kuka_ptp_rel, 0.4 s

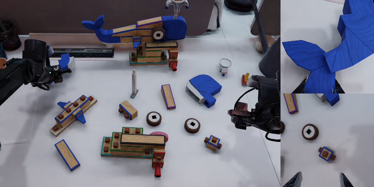R joints -1 81 71 -48 -11 7, 361 -268 180, 48 20 -85, -1 -97 -24, 44. L joints 1 136 115 -28 -5 -10, 615 323 60, 62 8 -78, 19 -98 5, 31. Camera 6 2 707, 64 0 -77, 1 -100 1

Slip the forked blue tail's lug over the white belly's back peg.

R: PTP_REL {A1 3.59, A2 3.73, A3 4.92, A4 -2.10, A5 -2.85, A6 9.22}
R: GRIP(44.8)
L: PTP_REL {A1 -1.49, A2 -7.83, A3 -8.58, A4 -1.94, A5 3.14, A6 -1.96}
L: GRIP(16.2)
